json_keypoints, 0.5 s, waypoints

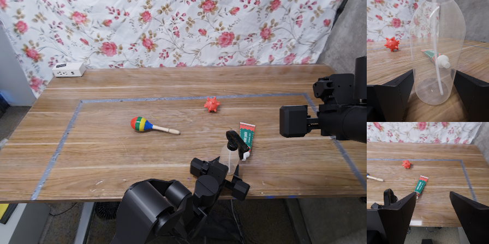R 351 -249 286, 77 -1 -64, 0 -100 2, 56. L 392 -103 34, 83 -55 -11, -55 -83 0, 55. Camera 15 40 637, 69 0 -73, -2 -100 -2
{"right": {"points": [259.2, -247.5, 363.6, 350.9, -211.3, 285.5, 351.2, -286.9, 287.4]}, "left": {"points": [292.8, -36.6, 46.8, 371.2, -133.9, 33.8, 412.8, -71.6, 33.5]}}

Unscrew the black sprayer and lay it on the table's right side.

{"right": {"points": [259.1, -247.5, 363.6, 350.9, -211.4, 285.6, 351.2, -286.8, 287.4]}, "left": {"points": [293.1, -35.9, 61.0, 382.8, -116.4, 48.0, 401.7, -88.0, 47.9]}}
